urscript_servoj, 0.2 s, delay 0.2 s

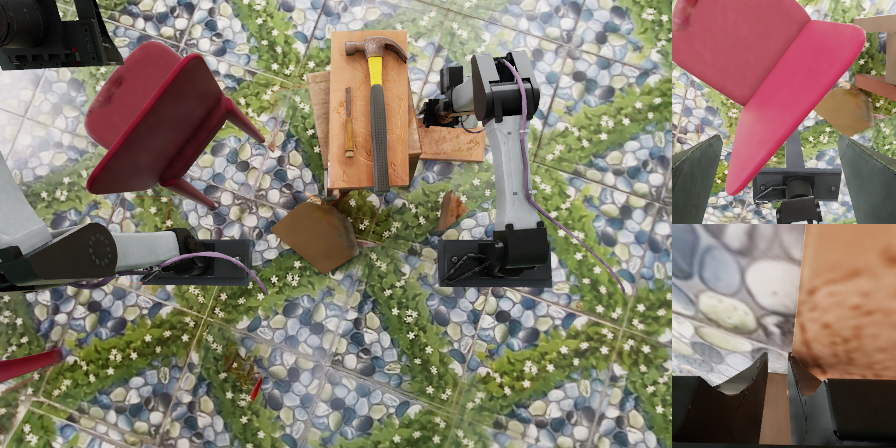R joints 5 177 95 5 -2 100, 434 -234 30, 23 5 -97, -97 10 -22, 14. L joints 12 86 110 -86 6 9, 281 358 672, 48 0 -88, 2 -100 1, 87. Camera 4 -10 1161, 9 4 -100, 0 -100 -4
servoj([0.0843, 3.0907, 1.6601, 0.0918, -0.0312, 1.7491]) # right
rq_move(213) # right
servoj([0.2081, 1.5076, 1.9276, -1.5039, 0.0989, 0.1609]) # left
rq_move(0) # left

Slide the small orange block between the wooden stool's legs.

servoj([0.0926, 3.0961, 1.6011, 0.1379, -0.0398, 1.7512]) # right
rq_move(214) # right
